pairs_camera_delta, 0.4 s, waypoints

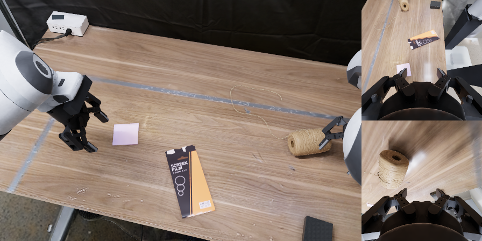R 415 104 893, -41 74 53, 61 66 -45, 85. L -209 36 855, 50 57 66, -18 81 -57, 85. Camera 879, 0 -58 -82

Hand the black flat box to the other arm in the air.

R: position x=-38 y=+89 z=-47 rotation rx=+2.9 ry=-13.0 rz=-23.3 grip=-1 | L: position x=+0 y=+0 z=+0 rotation rx=+0.0 ry=+0.0 rz=-0.1 grip=+1
